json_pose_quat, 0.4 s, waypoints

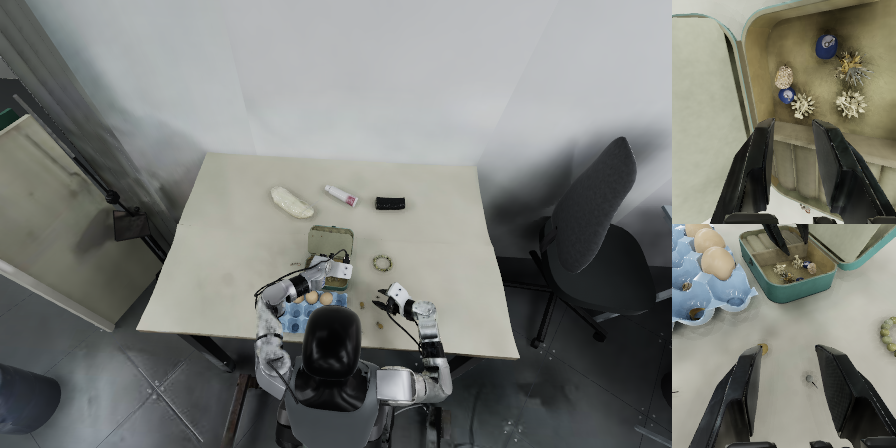R 297 -127 63, 42 79 -44, 88 -47 0, 37. L 403 40 42, 46 -15 -88, -87 13 -47, 26. Camera -145 -5 1119, 56 3 -83, 7 -100 1
{"right": {"position": [0.297, -0.127, 0.063], "rotation": [0.270, -0.729, -0.437, -0.453], "gripper": 0.037}, "left": {"position": [0.403, 0.040, 0.042], "rotation": [0.131, -0.625, 0.740, -0.210], "gripper": 0.026}}

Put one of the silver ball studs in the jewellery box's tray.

{"right": {"position": [0.307, -0.141, 0.034], "rotation": [0.198, -0.800, -0.461, -0.329], "gripper": 0.020}, "left": {"position": [0.388, 0.081, 0.085], "rotation": [0.071, -0.710, 0.672, -0.198]}}
